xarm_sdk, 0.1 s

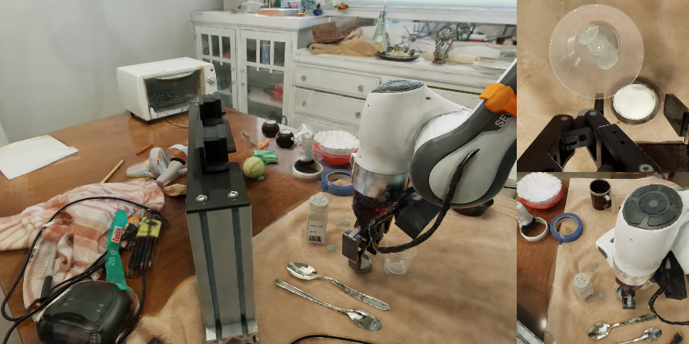R 449 47 23, -1 0 -100, 28 96 -1, 60. Camera 380 542 491, 46 -73 -51, -85 -53 -1
arm.set_servo_cartesian([448.6, 47.3, 23.4, -179.7, -0.5, 163.9])
arm.set_gripper_position(575)

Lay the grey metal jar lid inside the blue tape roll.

arm.set_servo_cartesian([451.3, 48.8, 13.7, -180.0, 0.2, 164.5])
arm.set_gripper_position(572)
